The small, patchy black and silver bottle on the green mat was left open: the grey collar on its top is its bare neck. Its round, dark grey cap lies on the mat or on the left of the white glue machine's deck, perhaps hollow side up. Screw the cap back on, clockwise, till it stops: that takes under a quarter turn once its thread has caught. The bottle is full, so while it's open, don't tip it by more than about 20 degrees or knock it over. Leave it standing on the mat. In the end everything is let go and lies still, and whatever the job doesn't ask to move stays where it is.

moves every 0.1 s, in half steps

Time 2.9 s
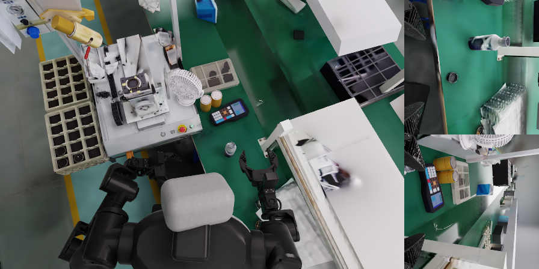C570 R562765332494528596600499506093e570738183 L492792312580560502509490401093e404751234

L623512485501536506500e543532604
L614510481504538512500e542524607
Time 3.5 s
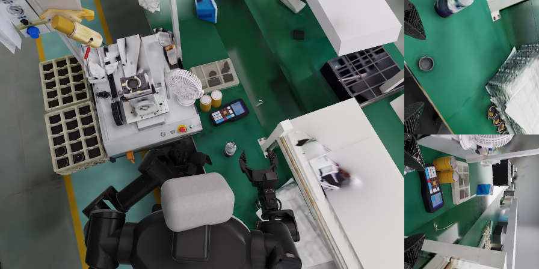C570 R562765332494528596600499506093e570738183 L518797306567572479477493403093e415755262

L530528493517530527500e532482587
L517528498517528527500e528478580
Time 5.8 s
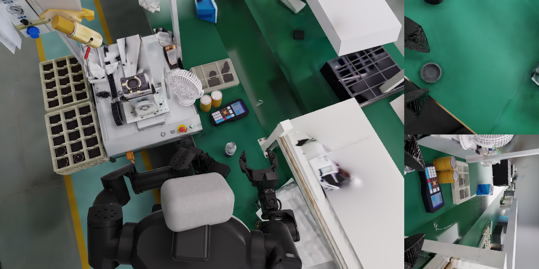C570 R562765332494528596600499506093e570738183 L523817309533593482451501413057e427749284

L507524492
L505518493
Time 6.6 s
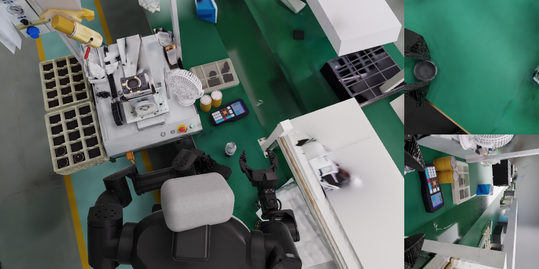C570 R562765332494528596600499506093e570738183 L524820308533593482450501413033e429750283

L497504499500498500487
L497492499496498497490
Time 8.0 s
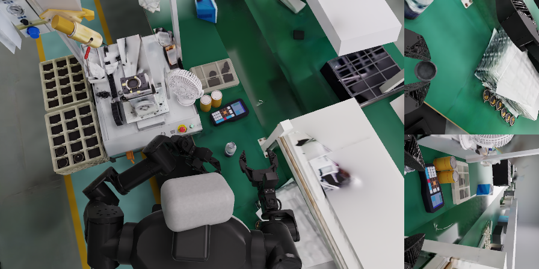C570 R562765332494528596600499506093e570738183 L525790307564568464451500413033e416749278

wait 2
R496494497503498496500 L497492499499500498490
R492488497506494495500 L496484500500500496490
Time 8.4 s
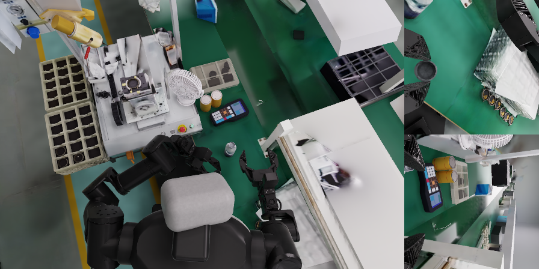C570 R562764332494526596600498507093e571737183 L524789307564568464451500413033e415749278

R481478494511486487500e554474495 L492468502498500488490
R475470491515482481500e567468494 L490454503498500483490
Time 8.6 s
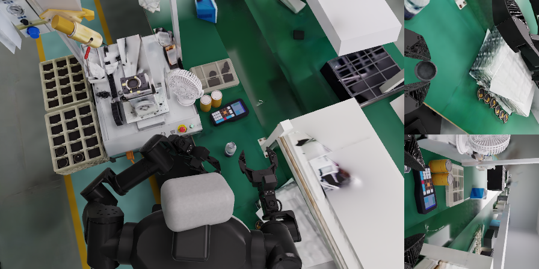C570 R560760332490521597599492512093e575735183 L524785307568564463451502413033e414749277

R468466487517480477495 L486448507497498481490
R468464485520480478495 L485442506496498480490
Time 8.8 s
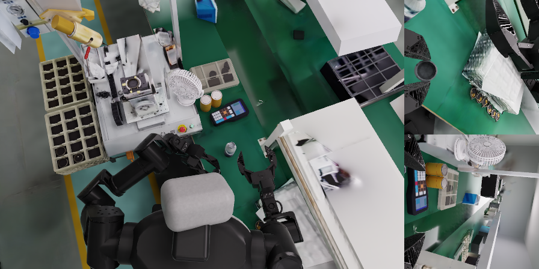C570 R557756331485515598597483518091e580732182 L523779307572558462451504413033e412749275

R468464485520478478493 L483444507496498480490
R470464486519478476495 L483444507496498480490
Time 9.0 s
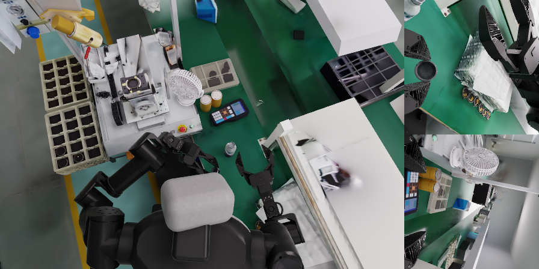C570 R553752329478509597593474524087e583730182 L521774307576552462452506412033e410749273

R471462488519478476495 L485442506496498480490
R471462488519478476500 L486442507497498481490
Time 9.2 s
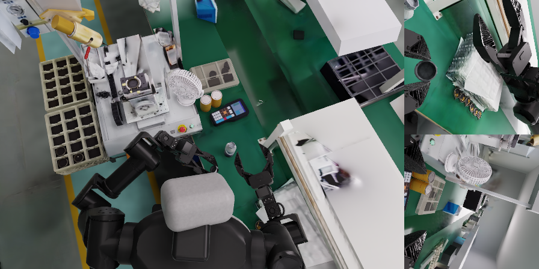C570 R550747328471504596589464529084e586729183 L520768308580546461453508412033e409749271

R471462488521478475500 L486442507497498481490
R471460488521478475500 L486444507496498480490
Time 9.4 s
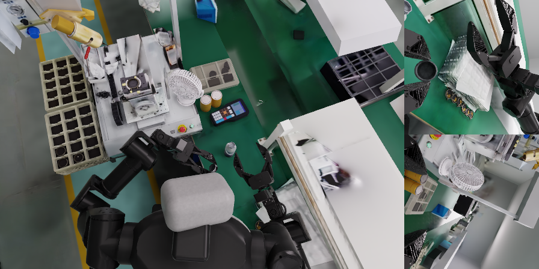C570 R547743327463499593583454532083e590727184 L519762308583539461454510412033e408749270

R472460490519478476500 L485444506496498480490
R472458490522478477500 L485444506496496480490
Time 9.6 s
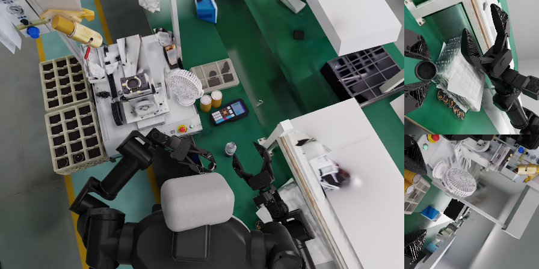C570 R544738326456496590576446535083e593727185 L517756308586532461455512411033e407749268

R472458490522480477494 L485442506498498479490
R473460492521480475494 L485442506498498479490
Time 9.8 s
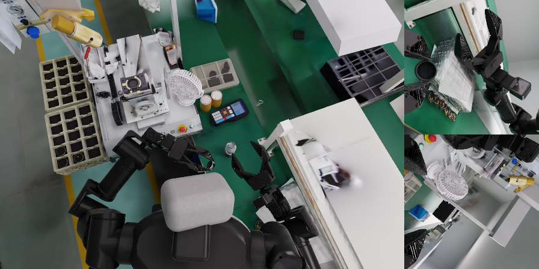C570 R541734325449493586569437536081e596726187 L516750309588525461456514411033e407750267

R470454491522478477492 L486442507496498480490
R470452491524478476495 L487444505496498480490
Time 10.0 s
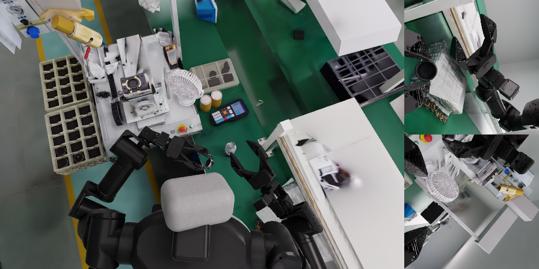C570 R537729323442491581561429536076e599726190 L514744309590518461458516411033e407750265

R472456490523478475495 L487442505496498480490
R472456490523478475500 L487442505496498480490
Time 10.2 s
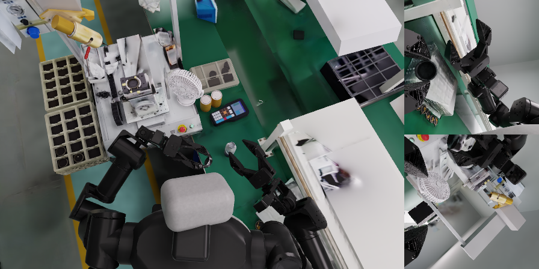C570 R534725322435490575552421534074e603725193 L513738309591511461460517410033e407751264

R470456491524478476500 L487442505496498480490
R470456491522480477500 L487442505496498480490
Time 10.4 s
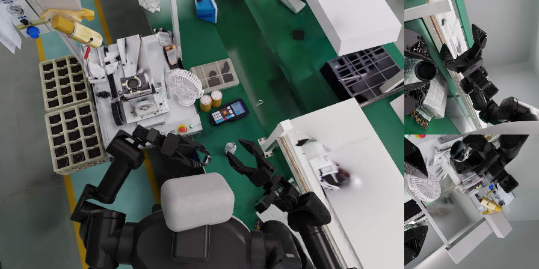C570 R531721321429490569543415531073e607725197 L512733310592503461461518410033e408752263

R470456491522480477495 L487442505496498480490
R469452489524478476495 L487442505498498479490
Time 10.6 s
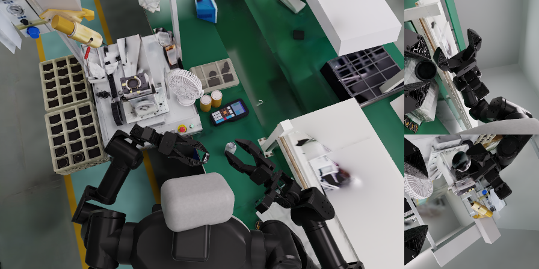C570 R529718320424490565536411529072e609724200 L511728310592498462463519409033e409752263

R469454489525478475494 L486442503498498479490
R472454490524478476500 L486440503496498480490
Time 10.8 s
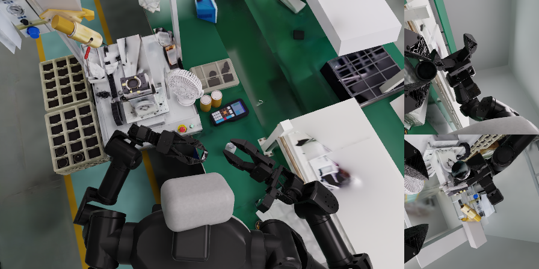C570 R525712318417492556524405522067e614723207 L509721310592489462465521409033e411753262

R472456490523478475500 L487440505496498480490
R470454491524478476500 L488442506496498480490
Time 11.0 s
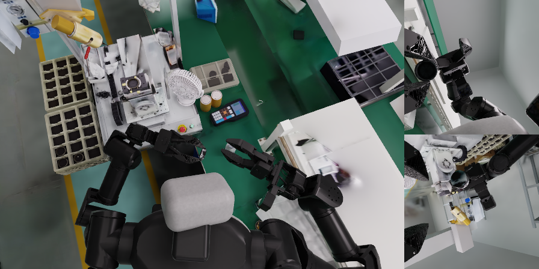C570 R522708317413495549514402516066e618720214 L508715311591481463467522408033e412754261

R469454489524478476495 L487442505496498480490
R472454490524478476495 L487442505496498480490
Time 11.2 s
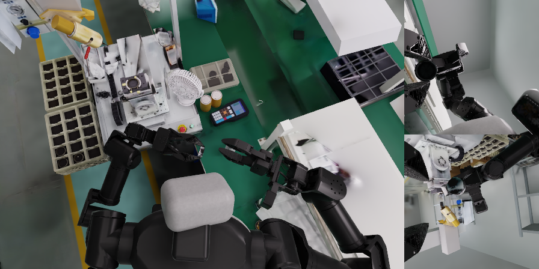C570 R519703316409499541505401509064e622715221 L506709311589474463469523408033e414755261

R472454490524478476494 L487442505496498480490
R472454490524480476500 L487442505496498480490
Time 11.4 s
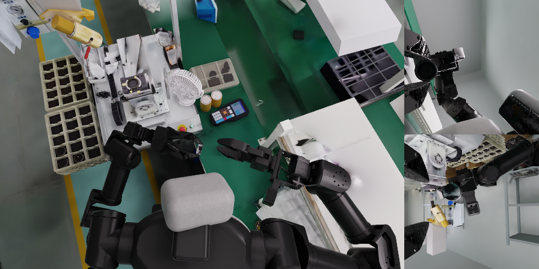C570 R516699315406504535496400501061e626709228 L505703311587467464471524407033e416756261

R469454489524478476500 L487442505496498480490
R469454489524478476500 L485442506496498480490
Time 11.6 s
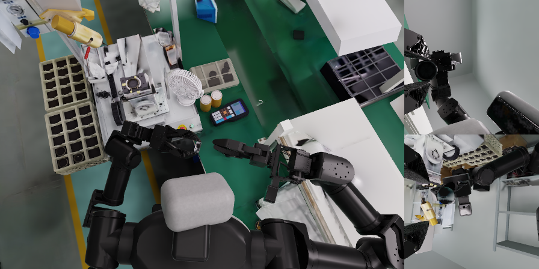C570 R513694314404509527489401492060e629698235 L503697312585460465473524407033e418756261

R473460492521480475495 L487442505496498480490
R474462489520480478495 L487444505496498480490
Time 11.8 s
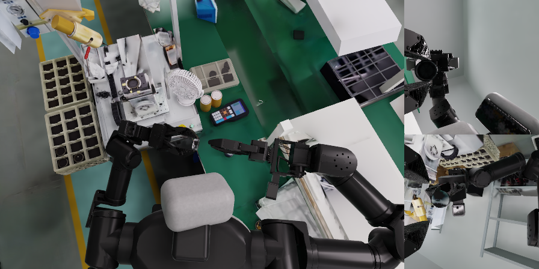C570 R510691313403513523484402486059e630687240 L502693312583455466475524406033e420757260

R481472494516486483500 L490458503497498486490e494498505
R487482498511492487500 L494472501500498491490e483494507
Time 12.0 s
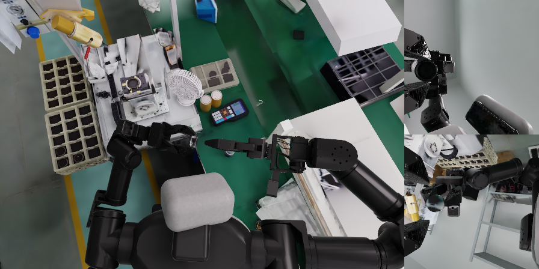C570 R508688312403519518478405478056e629674243 L501688313580449468478525406033e420757261

R495490498504496495500 L499490498
R499494498 L501496497
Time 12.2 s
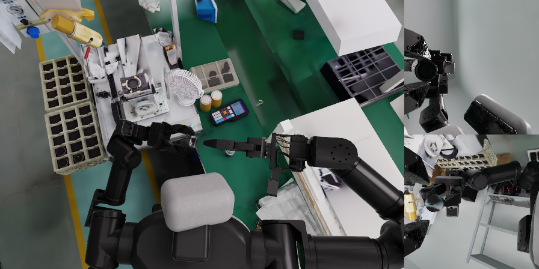C570 R508687312403520517476406477055e629671244 L501687313579449468478525406033e419757261

R500498500
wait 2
R488500504
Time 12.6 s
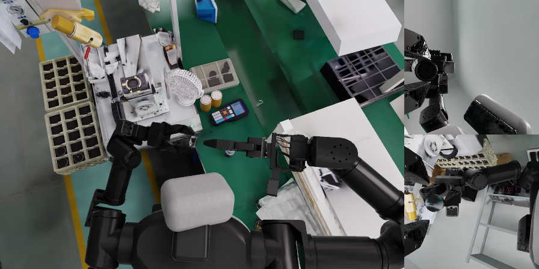C570 R508687311403520517477406477055e629671244 L501687313579449468478525406033e419757261

R477502508
R473506505
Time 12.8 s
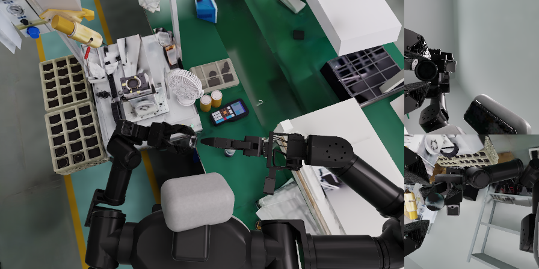C570 R505687313403519517477405477055e628667246 L501687313579449468478525406033e419757261

R477508503
R480506501
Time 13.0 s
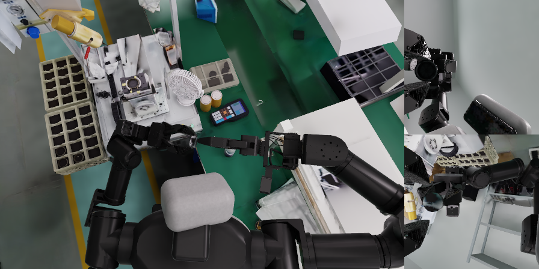C570 R503687313403519517477405477055e627664247 L501687313579449468478525406033e419757261

R482506500
R485504501
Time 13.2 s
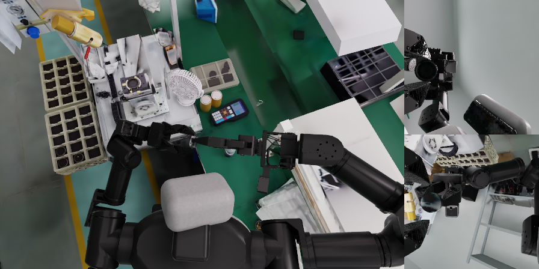C570 R501688314403520517477406477055e626662249 L501687313579449468478525406033e419757261

R488504499
R488502499
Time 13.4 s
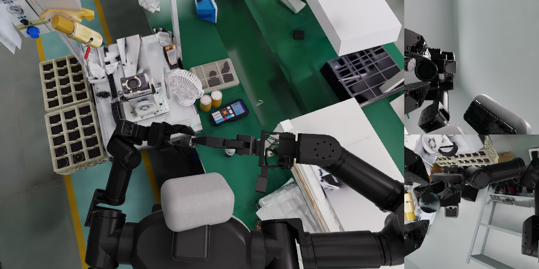C570 R500688314403520517477406477055e625661250 L501687313579449468478525406033e419757261

R487502500
R490502498502498499464
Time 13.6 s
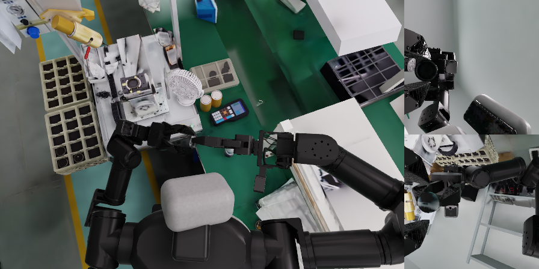C570 R499688314403520517477406477052e625660250 L501687313579449468478525406033e419757261

R496502497502498499464
R499502498500500500472
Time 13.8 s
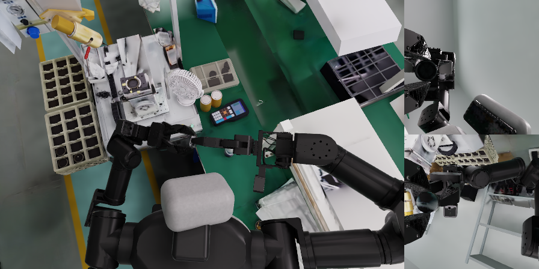C570 R499688314403520517477406476033e625660251 L501687313579449467478525406033e419757261

R500502500500500500488
R500502500500500500488
R500502500500500500488
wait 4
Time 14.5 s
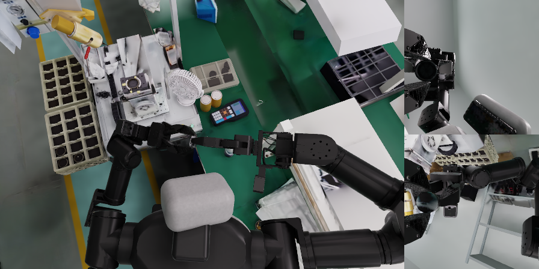C570 R499688314403520517477406476033e625660251 L501687313579449467478525406033e419757261

L503500501500500500517
L503500501500500500517
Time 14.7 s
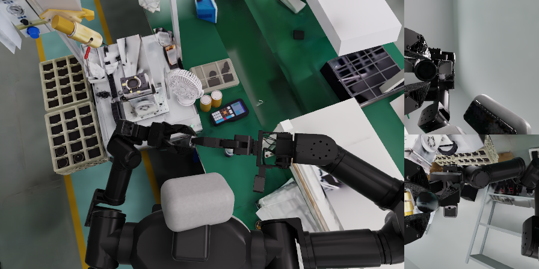C570 R499688314403520517477406476033e625660251 L501687312579449467478525406039e419757261

L500500500500500500515
L498500501500500500507
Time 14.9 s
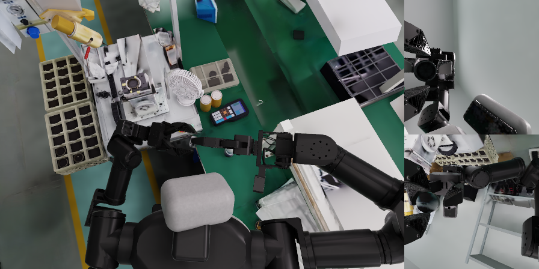C570 R499688314403520517477406476033e625660251 L501687312579449467478526406047e419757261

hold
hold
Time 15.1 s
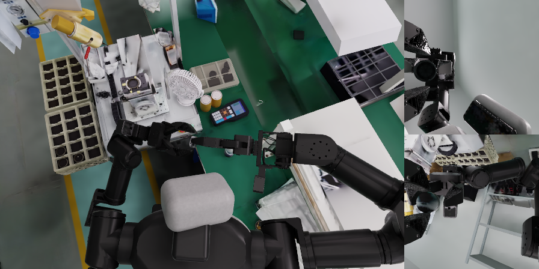C570 R499688314403520517477406476033e625660251 L501687313579449467478526406049e419757261

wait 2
L491494500500500500506
L480488501500500500506
